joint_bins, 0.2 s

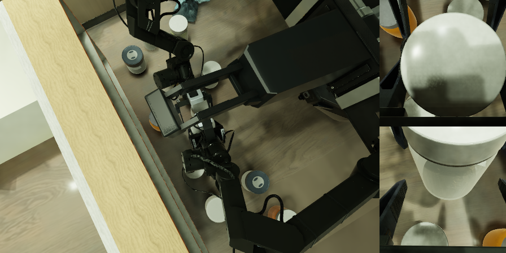R joints 35 94 -40 -53 23 -72, 275 -32 217, 13 85 -50, 99 -14 0, 101. L joints -54 90 -62 -10 11 81, 279 10 250, -9 -63 -77, -99 14 0, 82. Camera 382 118 1055, -8 -16 -98, -89 46 0

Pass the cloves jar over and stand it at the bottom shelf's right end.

135 144 110 129 122 128 255 128 128 128 128 128 128 148
